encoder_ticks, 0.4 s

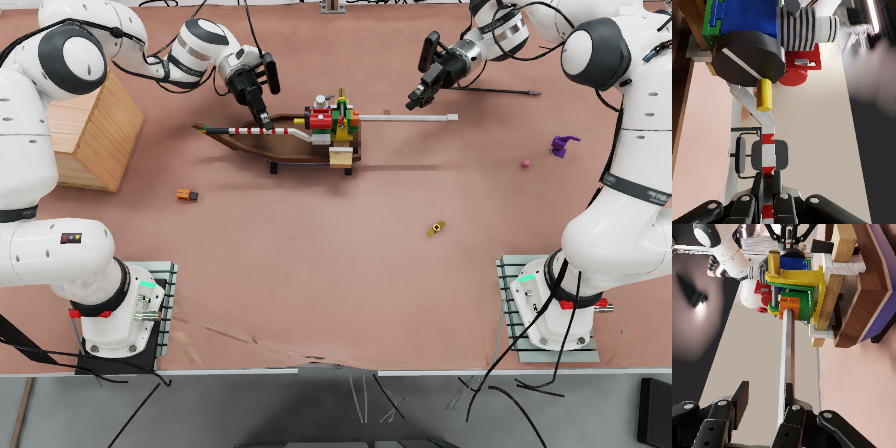R joints 2 51 8 -89 59 72 -54, 449 -199 180, -67 74 1, -1 0 -100, 34. L joints 5 60 -30 -84 -37 72 45, 377 165 178, -89 -46 2, 2 0 100, 12. Camera -225 8 1027, 37 -1 -93, -2 -100 0
2075,2628,2134,1032,2714,2866,1435,34,2110,2731,1708,1094,1626,2871,2563,12

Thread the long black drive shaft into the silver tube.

2074,2530,2091,1044,2625,2931,1403,35,2109,2731,1708,1094,1626,2872,2563,0
